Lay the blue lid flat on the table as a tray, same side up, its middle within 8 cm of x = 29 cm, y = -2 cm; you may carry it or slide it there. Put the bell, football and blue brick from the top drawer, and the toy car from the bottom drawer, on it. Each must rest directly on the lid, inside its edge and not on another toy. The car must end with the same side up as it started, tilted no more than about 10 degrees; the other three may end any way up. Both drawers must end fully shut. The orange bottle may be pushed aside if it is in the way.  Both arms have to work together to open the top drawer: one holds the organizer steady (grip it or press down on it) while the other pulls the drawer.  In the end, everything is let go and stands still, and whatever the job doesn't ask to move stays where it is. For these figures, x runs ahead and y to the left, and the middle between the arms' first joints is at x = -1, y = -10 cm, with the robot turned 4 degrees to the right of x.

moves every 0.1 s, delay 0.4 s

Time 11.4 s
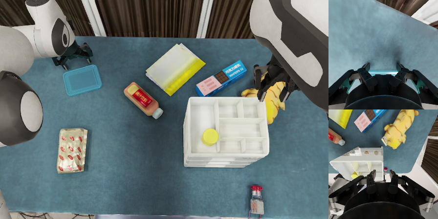C569 R568644310501594466600499497045e555552219 L411716382500600497595501532085e421594280

L498505502
L498504502
L498504502
L498504502
L498504502
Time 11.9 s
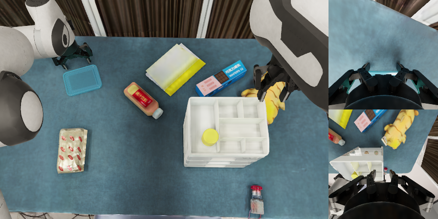C569 R568644310501594466600499498045e555552219 L411716383500600498595501532085e421594280

L498505502
L498504502
L498504502
L498505502
L498505502
R499505496 L499498499
R499510493 L500491496
R499515489 L501490491
R499518487 L503489484501499501500
R499518487 L505489475500493501500
R499517487 L505488468500488501500
R500516489 L505488462500484501500
R500515490 L506488458500482501500
R501516492 L507489455500480500500
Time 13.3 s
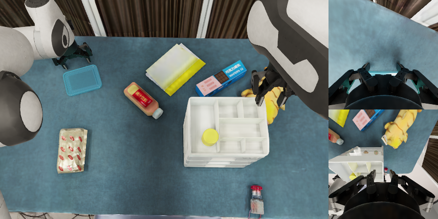C569 R568648308500594465600499497045e555551218 L411716382500600499594500533085e421593280

R501517494 L508489453499479500500
R501512496 L512490454499483500500
R501507498 L515491456500486501500
R502502499 L520491458500490501500
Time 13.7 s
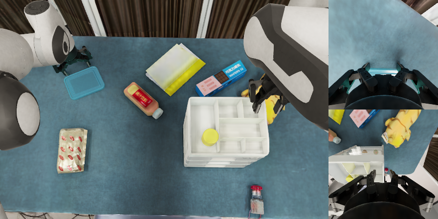C569 R567653306500594465600499497045e555551217 L412715376500600500588500548085e423587277

L522491459500493501500
L524491459500495500500
L523491460500496500500
L523491461500497500500
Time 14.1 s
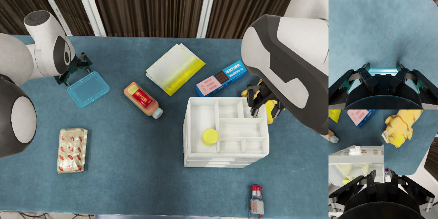C569 R567657304500594465600499497045e555551217 L414715366500600499578501563085e425581273

L523491462
L524491462500498501500
L524491463
L525491463
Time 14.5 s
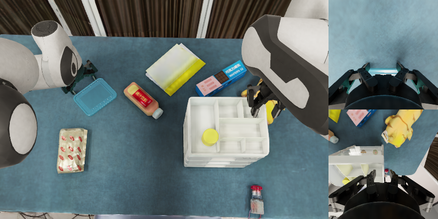C569 R567657304500594465600499497045e555551217 L421716357500600499574501567085e429576269

L525491463500501500500
L525491463
L525491464500502500500
L525492463500503500500
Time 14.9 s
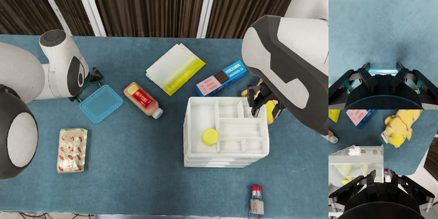C569 R568657305500594466600499497045e555551217 L428716349500600499572501569085e432573266

L526492464
L526492464
L526492463500503500500
L526492463500503500500
